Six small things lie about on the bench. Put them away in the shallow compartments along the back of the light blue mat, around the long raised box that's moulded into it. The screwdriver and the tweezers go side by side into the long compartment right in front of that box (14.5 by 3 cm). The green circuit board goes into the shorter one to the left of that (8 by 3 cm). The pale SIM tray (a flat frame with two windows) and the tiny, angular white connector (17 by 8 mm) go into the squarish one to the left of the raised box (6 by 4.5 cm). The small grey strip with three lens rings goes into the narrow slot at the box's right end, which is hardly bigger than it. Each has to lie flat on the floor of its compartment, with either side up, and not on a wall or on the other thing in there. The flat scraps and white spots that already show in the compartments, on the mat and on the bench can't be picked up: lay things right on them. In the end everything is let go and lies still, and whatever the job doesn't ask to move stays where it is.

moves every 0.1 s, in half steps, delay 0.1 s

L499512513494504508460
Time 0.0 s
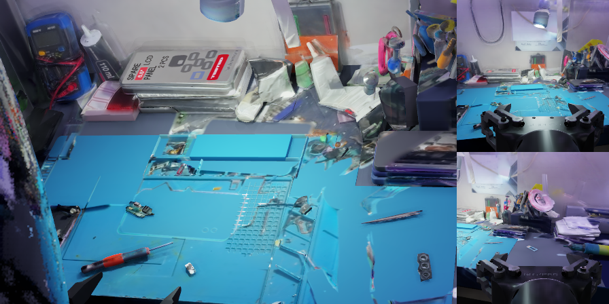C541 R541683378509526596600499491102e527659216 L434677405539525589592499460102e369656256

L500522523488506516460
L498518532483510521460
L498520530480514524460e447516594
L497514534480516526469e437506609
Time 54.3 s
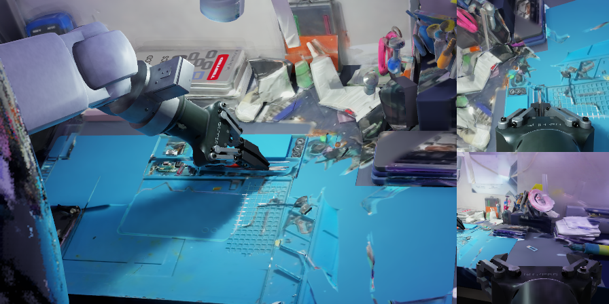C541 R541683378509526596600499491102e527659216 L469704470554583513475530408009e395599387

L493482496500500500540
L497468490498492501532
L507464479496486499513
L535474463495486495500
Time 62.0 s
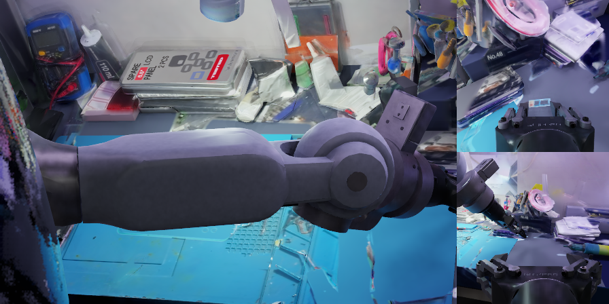C541 R541683378509526596600499491102e527659216 L532697435551573545566500425039e409616385

L452482534499494498500
L450482537499494498500
L450482537501494498500
L450484535501492498500
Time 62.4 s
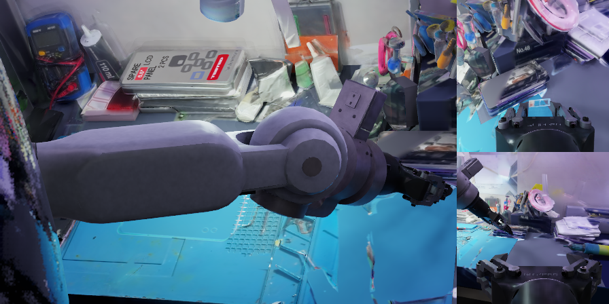C541 R541683378509526596600499491102e527659216 L520697442548574547570499429039e400615385

L450484535501494498500
L450482537499494498500
L449482539500492500500
L451482539501492498500
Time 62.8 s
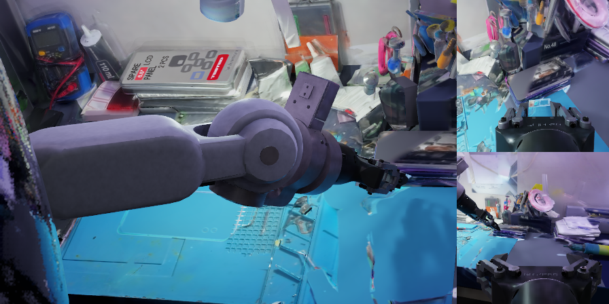C541 R541683378509526596600499491102e527659216 L505696450545575549574500433039e390613384

L450482537501494498500
L447484540501494498500
L449484539501494498500
L447486540502494499500
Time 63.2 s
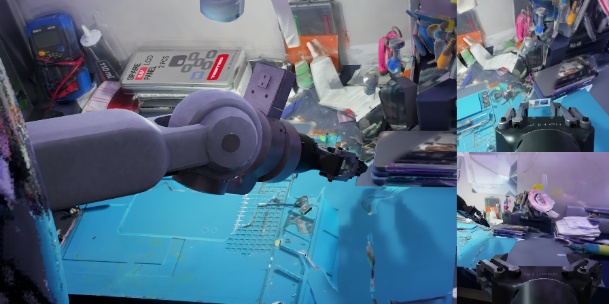C541 R541683378509526596600499491102e527659216 L495695456543574551577499436039e384611382

L445486542502492499500
L445488542502492499500
L445490540502492499500
L445490540502494499500
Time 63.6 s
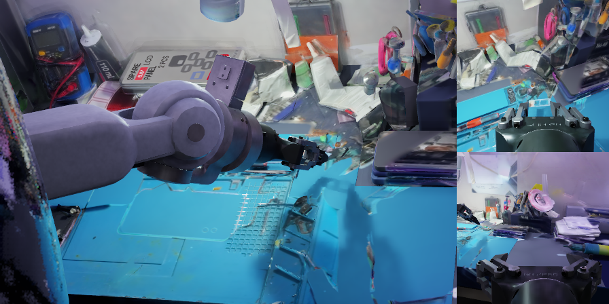C541 R541683378509526596600499491102e527659216 L483695463540575553580499441039e378610381

L445490540501494498500
L442490543502492499500
L443490543502492499500e482484495
L445490542501494498500
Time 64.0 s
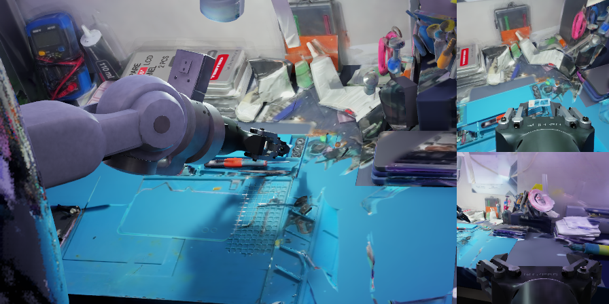C541 R541683378509526596600499491102e527659216 L470695471537575555583499445039e373608379

L442490543503492497500
L440492544504492499500
L445492540502492499500
L443492543502492499500
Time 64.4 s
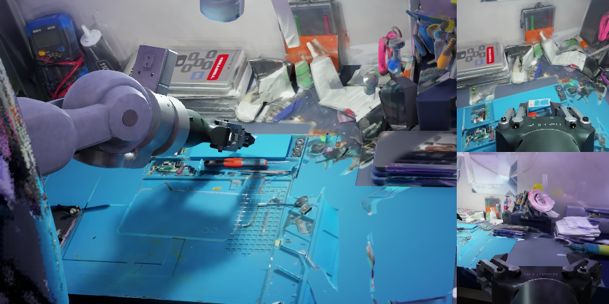C541 R541683378509526596600499491102e527659216 L458695478535574557586499449039e369607377

L443492543502492499500
L442492543502492499500
L442490543504494499500
L440492544504492499500
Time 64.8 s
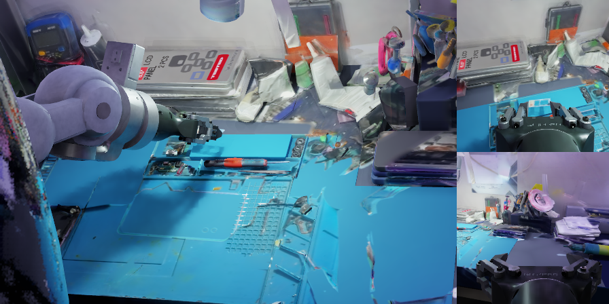C541 R541683378509526596600499491102e527659216 L446696485532574559588499453039e367607376

L440496544504492499500
L457504533501492498500
L467512524502492499500
L482516518501494498500
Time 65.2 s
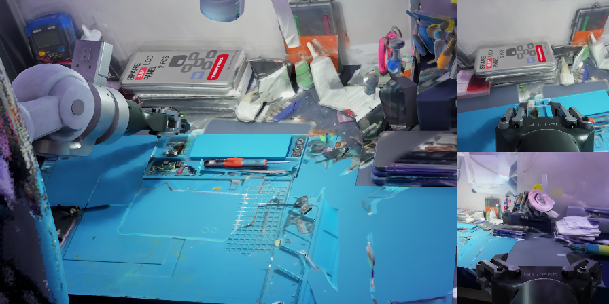C541 R541683378509526596600499491102e527659216 L434697492528573562591500459039e366607376

L490520515501494498500
L493522512504494499500
L500518508504494499500
L505514505
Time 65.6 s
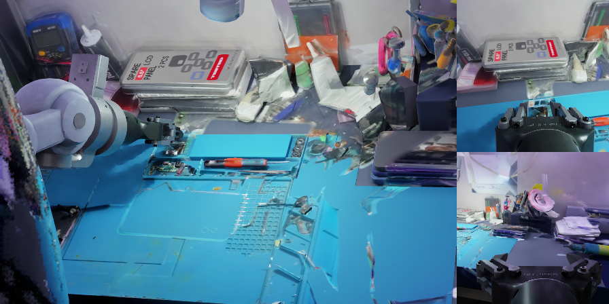C541 R541683378509526596600499491102e527659216 L431702494526572564593500463039e367610376

L507502504
L506500507501498498500
L508504506
L509508504
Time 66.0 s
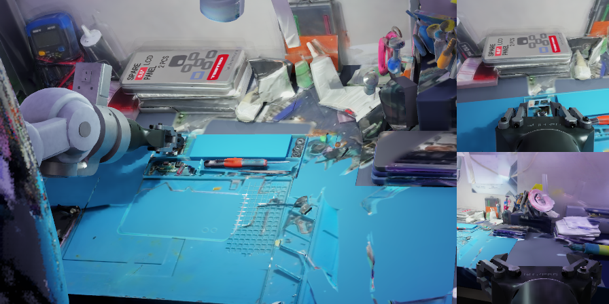C541 R541683378509526596600499491102e527659216 L430705494524572565593500464039e368611376

L509502504
L507500504
L508500506
L509498504
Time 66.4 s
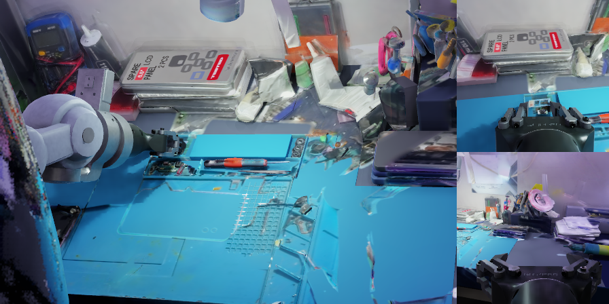C541 R541683378509526596600499491102e527659216 L430707494524572565594500465039e369612376

L509498502
L509498502
L509496502
L508496500
L508498500
L506498500
L506498500
L504498501
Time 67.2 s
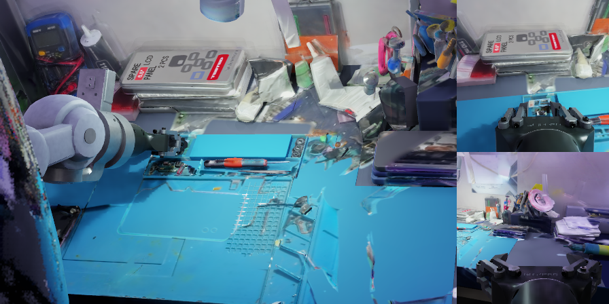C541 R541683378509526596600499491102e527659216 L431707495525572565594500465039e370613376

hold
hold
hold
hold
L501498502500498500514
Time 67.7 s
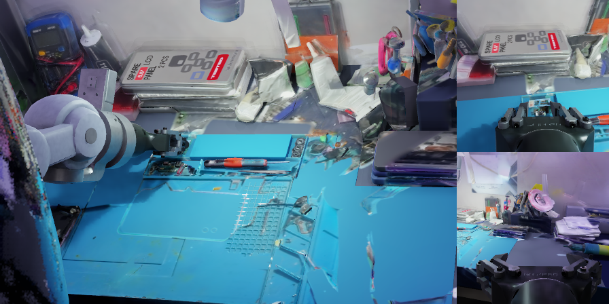C541 R541683378509526596600499491102e527659216 L431707494525572565593500464039e370613376

L500498500500498500509
L498490494500500500506
L494482487
L493470481498498501500
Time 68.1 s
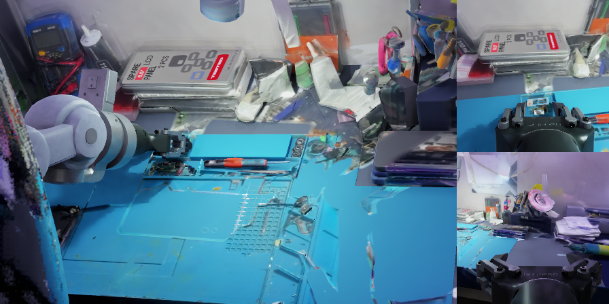C541 R541683378509526596600499491102e527659216 L431706493525572565594500465048e368612376

L497462474496496499500
L509464466
L514470463496498501500
L521480457494498502500
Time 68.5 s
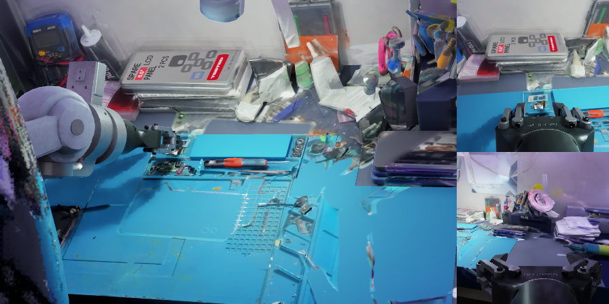C541 R541683378509526596600499491102e527659216 L430701488523574563594499467048e363609374

L524478460496496501500
L518486462
L519488465496498501500
L516488468496496501500
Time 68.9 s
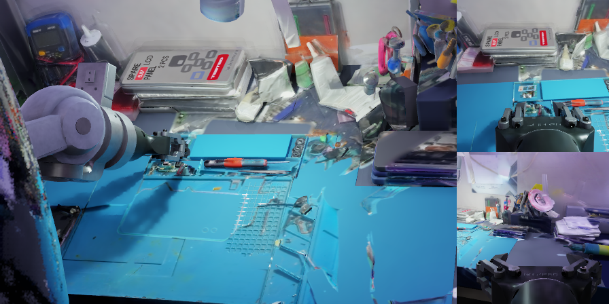C541 R541683378509526596600499491102e527659216 L434699479520576561595499470048e361607372

L517484472496496501500
L510490483
L507490488
L503492487498498501500
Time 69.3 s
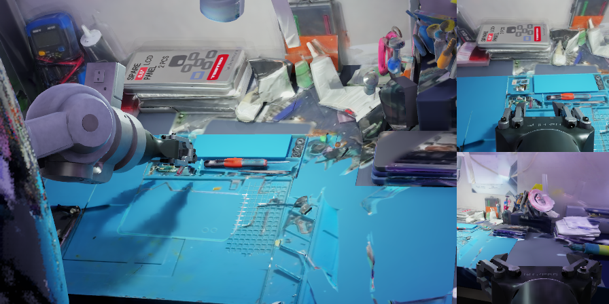C541 R541683378509526596600499491102e527659216 L436697474519578560596499471048e360607372

L508492485
L507490490498498501500
L505492488
L506490490498498501500
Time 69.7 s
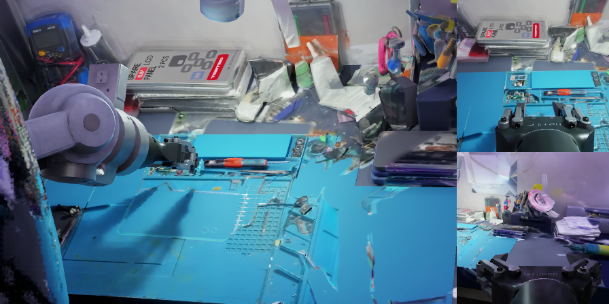C541 R541683378509526596600499491102e527659216 L437697471518579558596499472048e360606372

L505492488e501484504
L503492495e501484504
L499496496
L498498499
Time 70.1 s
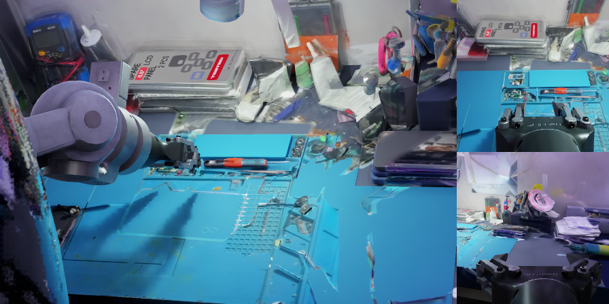C541 R541683378509526596600499491102e527659216 L439696469517580558596499473048e360605372

hold
hold
hold
hold
hold
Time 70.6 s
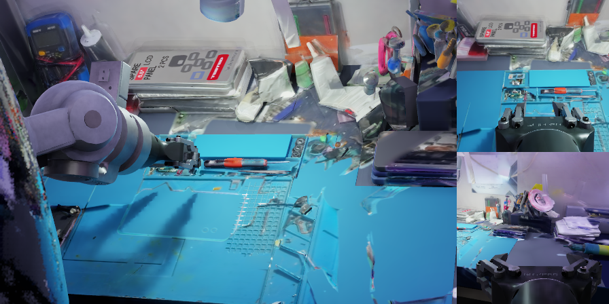C541 R541683378509526596600499491102e527659216 L438695469517580558596499473048e360604372

hold
hold
hold
hold
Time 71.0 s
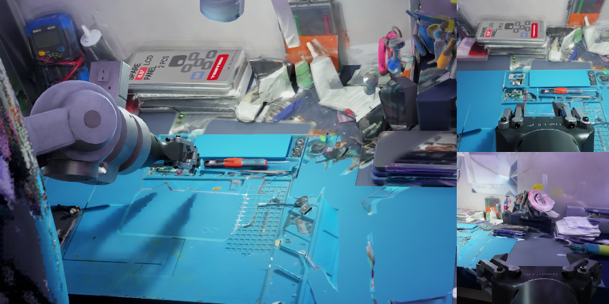C541 R541683378509526596600499491102e527659216 L438695469517580558596499473048e360604372

hold
hold
hold
hold
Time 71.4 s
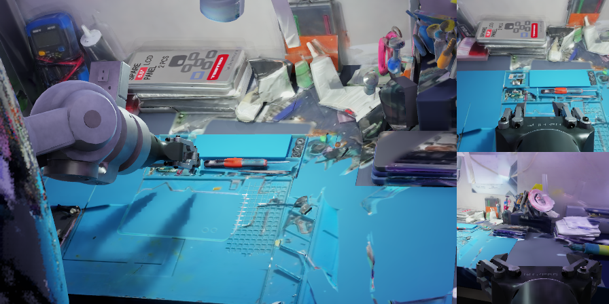C541 R541683378509526596600499491102e527659216 L438695469517580558596499473048e360604372

hold
hold
hold
hold
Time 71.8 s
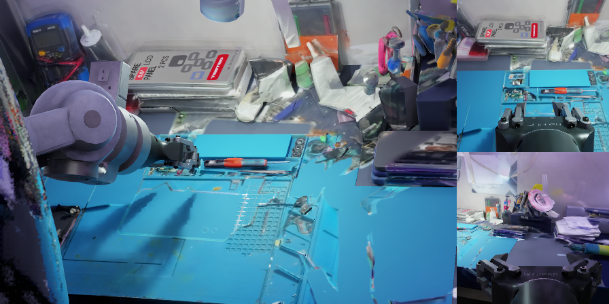C541 R541683378509526596600499491102e527659216 L438695469517580558596499473048e360604372

done
